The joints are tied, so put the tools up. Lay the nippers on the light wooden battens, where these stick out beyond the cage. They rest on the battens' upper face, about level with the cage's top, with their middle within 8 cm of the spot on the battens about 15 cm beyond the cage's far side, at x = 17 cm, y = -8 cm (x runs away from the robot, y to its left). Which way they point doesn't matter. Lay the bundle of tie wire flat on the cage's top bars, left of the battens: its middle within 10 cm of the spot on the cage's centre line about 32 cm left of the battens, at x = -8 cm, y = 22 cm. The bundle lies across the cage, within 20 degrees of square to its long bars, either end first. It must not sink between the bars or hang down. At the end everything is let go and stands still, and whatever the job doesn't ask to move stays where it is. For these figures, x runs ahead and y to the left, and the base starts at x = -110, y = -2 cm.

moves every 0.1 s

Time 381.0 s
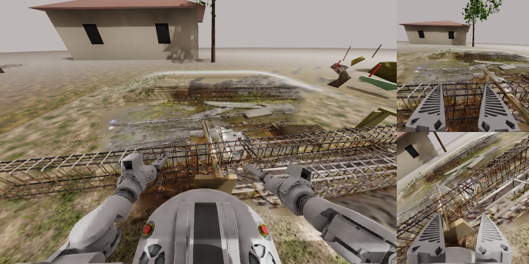C538 R574624327499562579587539470119e548590189 L446612342497533594600498504119e439580177 E500539

B508499500
hold
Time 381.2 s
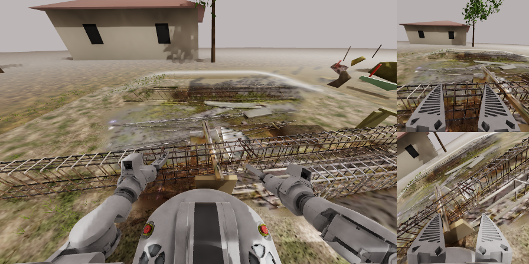C538 R574624327499562579587539470119e548590189 L446612342497533594600498504119e439580177 E500539

hold
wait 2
R502500503500499499500 L498508497498502502500
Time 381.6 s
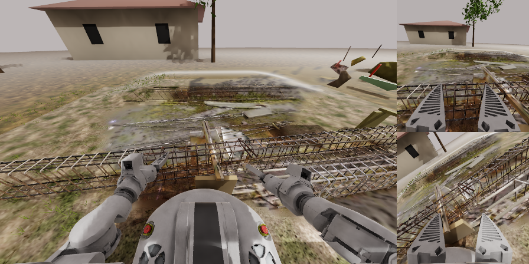C538 R574624327499562579587539470119e548591190 L445612342497534594600499504119e439580177 E500539

R503500505500498499500 L496516495495505504500
R508501513500495497491e534515513 L492538489490510508493
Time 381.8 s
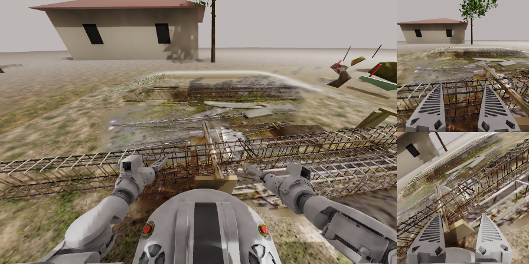C538 R575625328498562578588539472117e552593192 L443617340499538592600503499117e436580177 E500539

R511502520500493495491e549519519 L489553485486514511493
R517502527500491492484 L487564481482517513489
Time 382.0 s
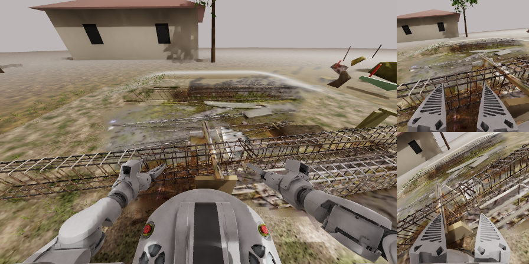C538 R577626332496563578590535476106e561596196 L440629337505548587599511489110e428579179 E500539

R518502530500489492490 L486565481481519513493
R518503531500489492484e561508530 L485566481482519514490
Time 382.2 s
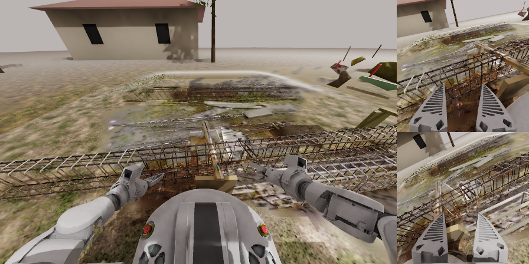C538 R580627338493563577594531483095e571600203 L437642332511560579595517474103e417577184 E500539

R517503531500489492490e565499523 L483566481482519515494
R517505529500489492485 L480567480482519516491
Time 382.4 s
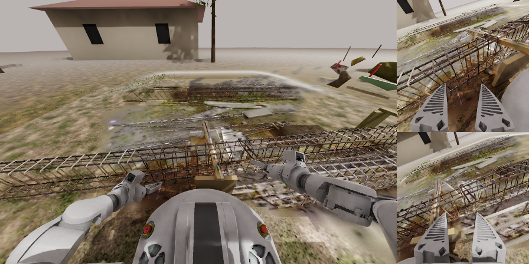C538 R583628343491564576596526490084e582599207 L434656328514571569589522459096e407575191 E500539

R514505528500489493492 L478566481482519516494
R516506527500491493486e549485519 L479566481482519516490
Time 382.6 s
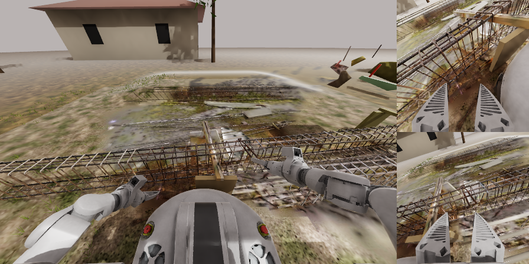C538 R586629349488564576598522497075e591598212 L430669323515581557580524445090e397573200 E500539

R515507526500491493492e549481517 L477565483482518516494
R515509525499490493486 L475564484482518516490
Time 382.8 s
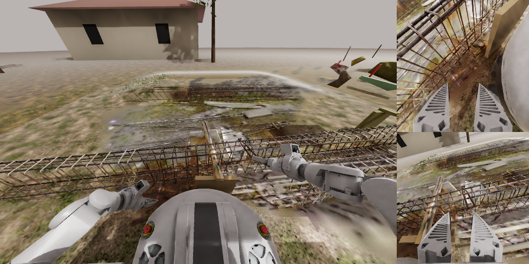C538 R588631354486565574598518503066e600594215 L427684317513589544570523432083e391571212 E500539

R517511525499490493492 L473562487483518516494
R518510527500490493485 L472555492485517516491
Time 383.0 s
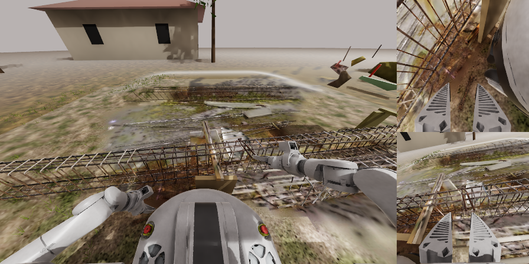C538 R591633358483566573598514510056e606591219 L423697311509595530558519421077e388571225 E500539

R517511528500490492491 L471548497487516515495
R518512529500490492485 L473545501488515514492
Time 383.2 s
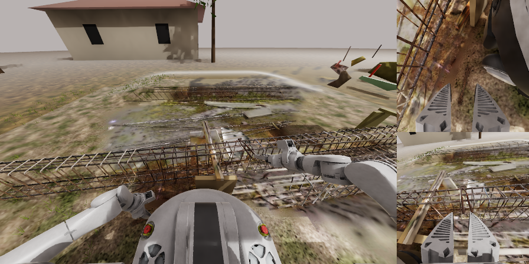C538 R593636363481568571598510517046e611588224 L418709307502598518546515413071e388573237 E500539

R519512530501490492491 L476544503488514513495
R519510527501491493487 L481540506489513511493
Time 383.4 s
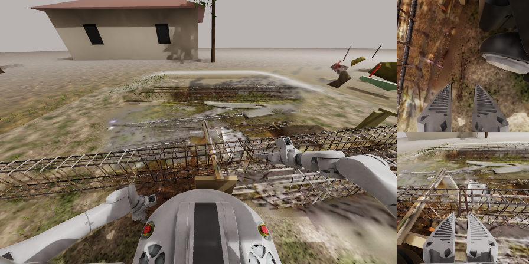C538 R596640369479569570597505524036e616585229 L413718304494600508536509407066e392577247 E500539

R516509525500492493493 L485538507490512509500
R513505519500495495494 L492526508494509506500
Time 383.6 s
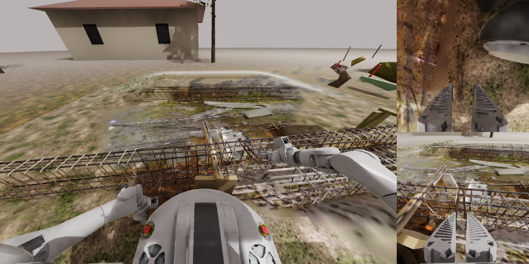C538 R599642372478570568596502529030e618582233 L410726303488599501528505404063e396581254 E500539

R510500514501497497500 L498515509497505503500
R505499507 L501507505499503501500
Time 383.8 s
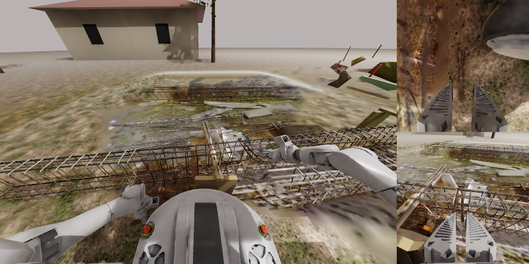C538 R600642374478570568595501530029e619581235 L409728304486599500526504403063e398582257 E500539

R502500502 L502502503
L502500502
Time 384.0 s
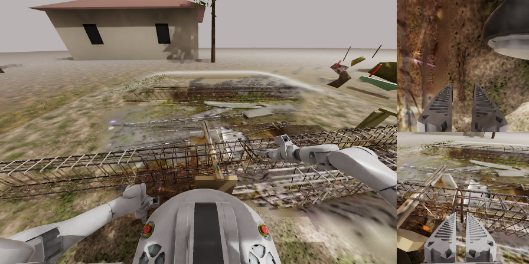C538 R600642375478570568595500530029e619581235 L409728305486599500525504403063e399583258 E500539

L502500501
L502500501
L502500500
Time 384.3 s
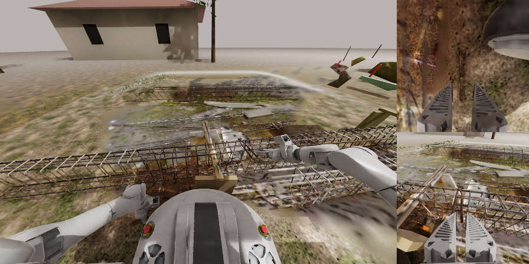C538 R600642375478570568595500530029e619581235 L409728305486599500525504403063e399583258 E500539

L502500500
L502500500
L502500500
L502500500
L502500500
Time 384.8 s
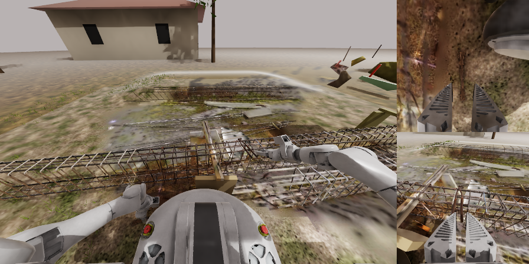C538 R600642375478570568595500530029e619581235 L409728305486599500525504403063e399583258 E500539

hold
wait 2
R499504505 L500508501500499500493
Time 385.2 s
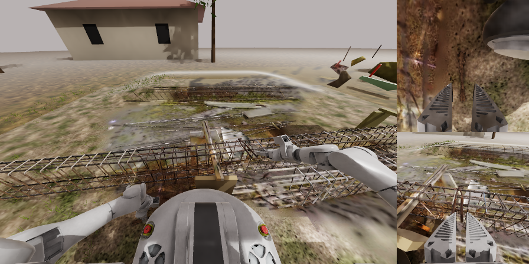C538 R600643375478570568595500531029e619581235 L409729305486599500525503403061e399583258 E500539

R497508509 L498516502500499500493
R498509514501501500500 L497523505500498500489
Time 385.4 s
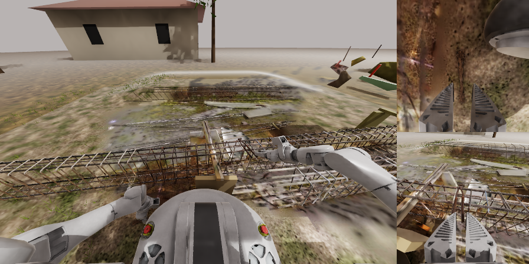C538 R599646376478570568595500531029e619582237 L408732305486599499525503403054e401585259 E500539

R498511517 L497526506500497500493
R499511515 L500522505501498500494
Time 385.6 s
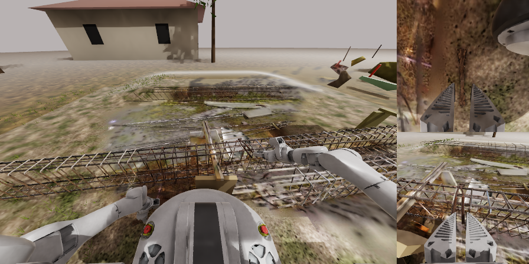C538 R598649378478570568595500531029e617584239 L407737305485599499527503404048e404587261 E500539

R501509513 L503517504
R501509510 L503515503
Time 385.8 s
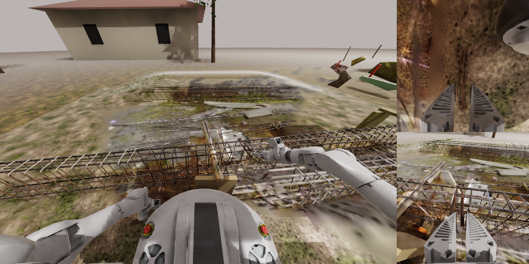C538 R598651380479570568595499530029e616585240 L407740305485599499527503404046e407588262 E500539

R500510508 L502514503
R500506507 L502510503
